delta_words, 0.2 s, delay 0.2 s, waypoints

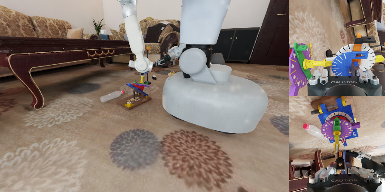R 71 193 1077, -80 36 -48, 46 -14 -88, 20. L -6 215 1002, 1 32 95, 24 -92 31, 49. Camera 474, 0 41 91, 100 0 0

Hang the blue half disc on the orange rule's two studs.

R right 0 tipaway 0 close 20 L left 2 down 2 away 1 tipaway 0 close 43
